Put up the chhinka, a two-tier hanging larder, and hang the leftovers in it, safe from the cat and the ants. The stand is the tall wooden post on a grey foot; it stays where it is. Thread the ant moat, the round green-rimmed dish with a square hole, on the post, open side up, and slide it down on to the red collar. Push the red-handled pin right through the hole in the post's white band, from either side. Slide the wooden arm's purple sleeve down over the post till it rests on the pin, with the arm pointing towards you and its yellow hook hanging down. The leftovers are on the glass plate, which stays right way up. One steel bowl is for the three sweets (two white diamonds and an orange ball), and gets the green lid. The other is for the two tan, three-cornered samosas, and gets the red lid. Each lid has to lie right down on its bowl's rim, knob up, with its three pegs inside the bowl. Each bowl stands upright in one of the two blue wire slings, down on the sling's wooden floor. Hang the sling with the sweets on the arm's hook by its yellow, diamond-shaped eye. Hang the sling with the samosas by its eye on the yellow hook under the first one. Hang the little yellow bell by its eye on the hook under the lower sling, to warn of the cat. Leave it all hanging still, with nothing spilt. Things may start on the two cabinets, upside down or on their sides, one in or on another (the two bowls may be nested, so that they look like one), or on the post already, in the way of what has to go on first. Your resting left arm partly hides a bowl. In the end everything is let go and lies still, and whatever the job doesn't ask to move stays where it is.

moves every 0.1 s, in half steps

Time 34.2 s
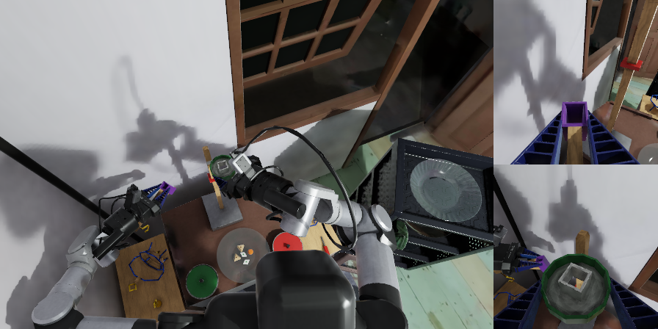C563 R479694347428538559563501577076e579704304 L425745353557521579581496442029e392689244

R476446531
R470456537
R465472541
R460490540
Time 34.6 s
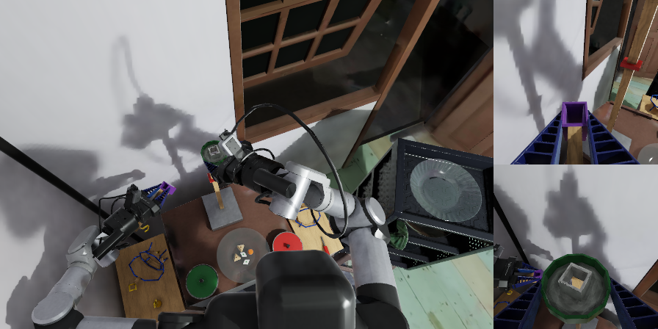C563 R472687355428538559564501577076e572697307 L425745353557521579581496442029e392689244

R460500540
R466504536
R469502533
R483500518
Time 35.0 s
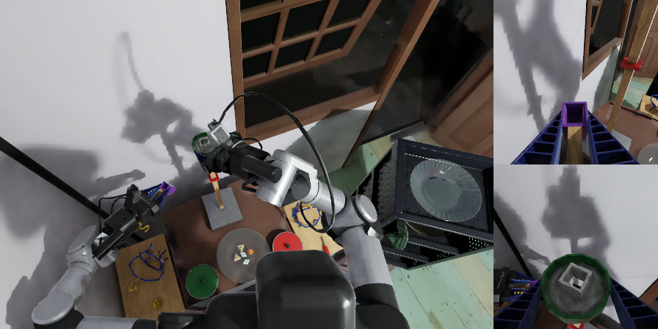C563 R466687362429538559564501577076e566695307 L425745353557521579581496442029e392689244

R496500506
R498510501
R497522499
R499530498
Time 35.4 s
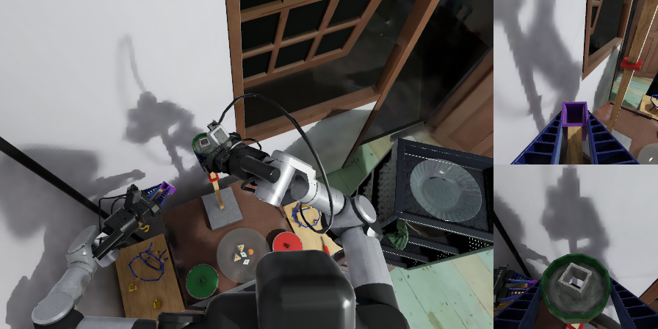C563 R466690363429538559564501577076e566696307 L425745353557521579581496442029e392689244

R497528497
R497528499
R497530497
R499540498
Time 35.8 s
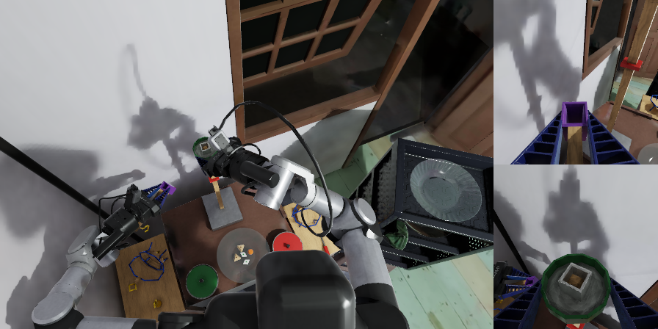C563 R465696363428538559564501577076e567700306 L425745353557521579581496442029e392689244

R499546498
R500560500
R499570498e517534488
R500558500e516524491
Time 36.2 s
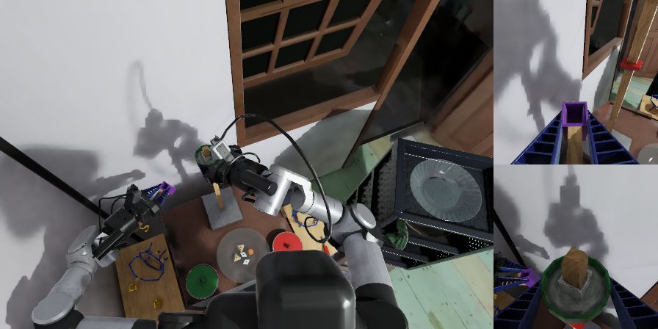C563 R465708362428538559564501577076e570707304 L425745353557521579581496442029e392689244

R502556499
R500562500
R502560499
R500558500
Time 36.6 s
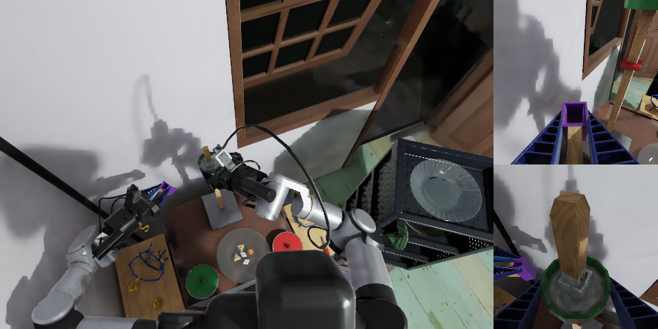C563 R465719362428537559564501577076e572713301 L425745353557521579581496442029e392689244

R497564499
R502560499
R502552499
R497544499
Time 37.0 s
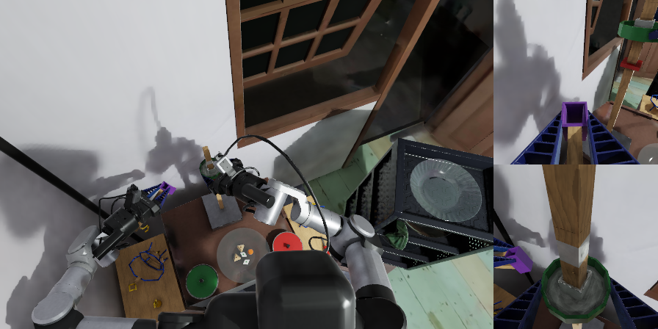C563 R465729362428537559564501577076e573718298 L425745353557521579581496442029e392689244

R500546500
R500530500
R500524500
R499522498e506500500
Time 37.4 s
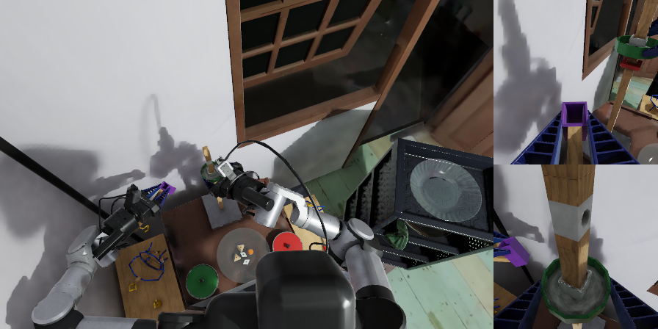C563 R465736362428538559564502577076e573721296 L425745353557521579581496442029e392689244

R500520500e507498502
R501512502
R500508500
R500510500
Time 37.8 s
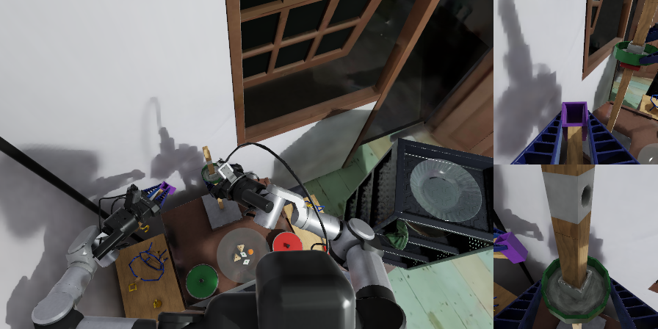C563 R465738362429538559564501577076e574721296 L425745353557521579581496442029e392689244

R500512500
R499510498
R499512498
R497508499
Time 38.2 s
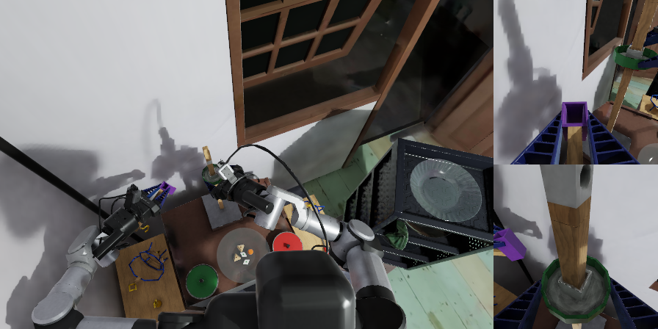C563 R466740362429538559564501577076e574722295 L425745353557521579581496442029e392689244

R497504499e504492505
Re504492505
hold
hold
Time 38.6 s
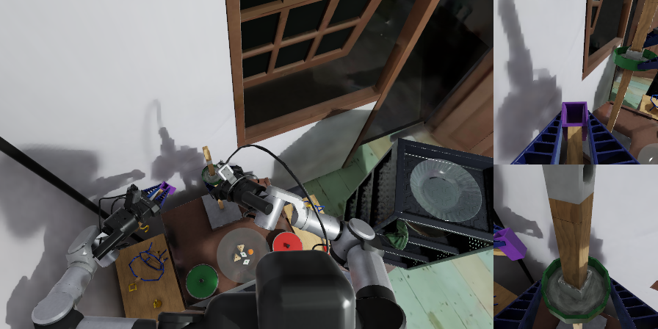C563 R465741362428538559564501577076e574721296 L425745353557521579581496442029e392689244

hold
R500500500500500500521
R500500500500500500521
R500500500500500500517
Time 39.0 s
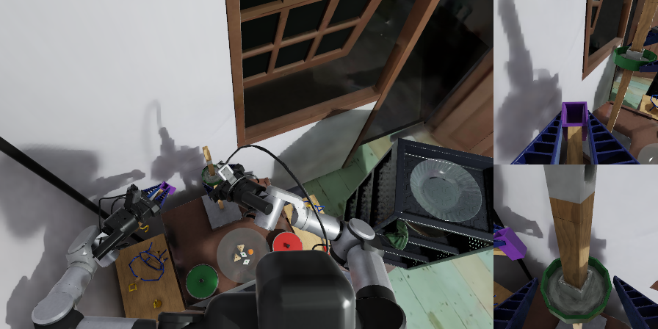C563 R465741362428538559564501577094e575721296 L425745353557521579581496442029e392689244

hold
hold
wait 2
R517490486
R535482472
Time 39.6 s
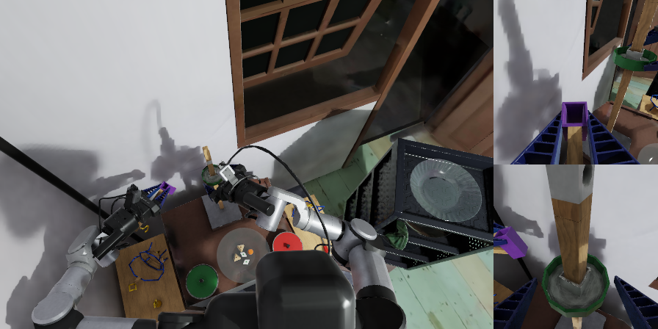C563 R468740360429538559564501577095e577721295 L425745353557521579581496442029e392689244

R550474459
R556470452
R561478449500502500500
R567492449
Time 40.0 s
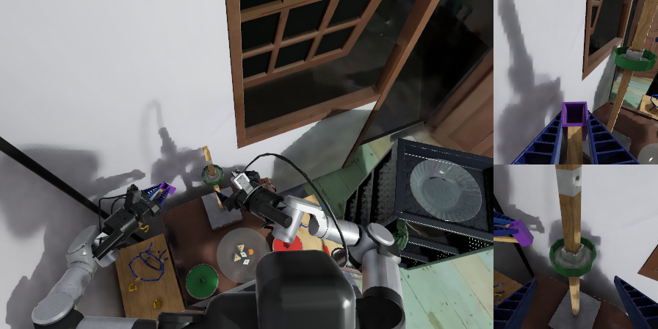C563 R480735351429538560565501576095e589723291 L425745353557521579581496442029e392689244

R566522456497506499500
R564544464496510499500e543540444
R554550466496510499500e534538443
R550546473496510499500
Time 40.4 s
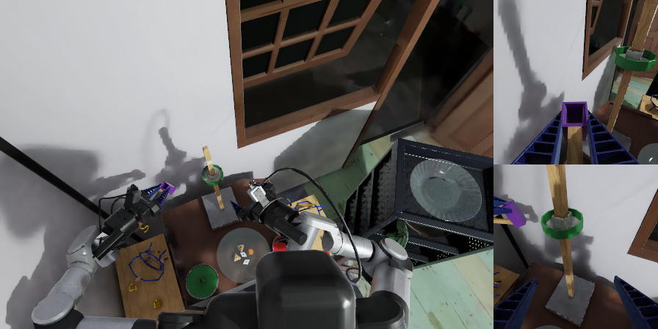C563 R493743345434539564570502572095e599729281 L425745353557521579581496442029e392689244

R555552469495510497495
R564560464495510497495
R556554465495508497493
R548544472495508497495
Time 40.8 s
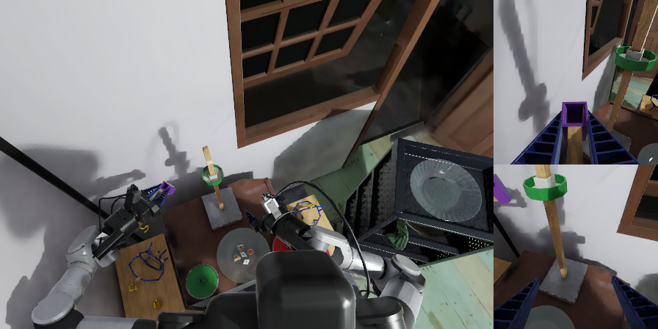C563 R505753339439543567575502566088e607732269 L425745353557521579581496442029e392689244

R555548469496510499491
R568562463496512499493e536514410
R571570460495512497491e534510405
R572566462495512497494
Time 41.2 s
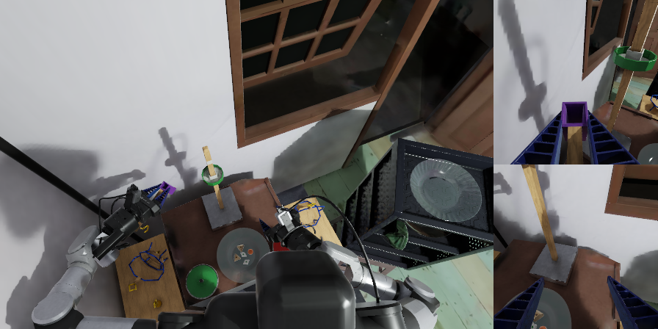C563 R518765332445545571580502560077e614734254 L425745353557521579581496442029e392689244

R561554468495512497493
R550544473495510497500
R544538475496508499494
R547542476497508499500
